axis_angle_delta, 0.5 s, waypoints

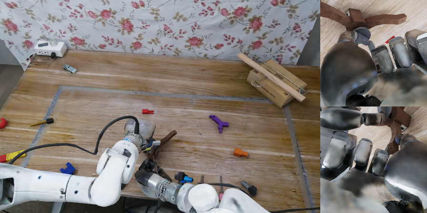R 384 17 62, 70 5 -71, 8 -100 0, 15, tips 33 -146 241, 32 -170 241, 29 -143 144, 51 -138 138, 63 -148 117. L 471 28 85, 9 -2 -100, 99 10 9, 32, tips -44 149 230, -43 192 230, -14 157 133, 6 159 130, 23 168 117. Camera 36 -36 891, 60 4 -80, 6 -100 0

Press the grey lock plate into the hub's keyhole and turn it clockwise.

right rotation: -0.83 0.47 -0.29 0.1; gripper: 1.4
left position: -0.2 0.1 -0.8; rotation: -0.02 0.89 0.45 0.4; gripper: 0.0
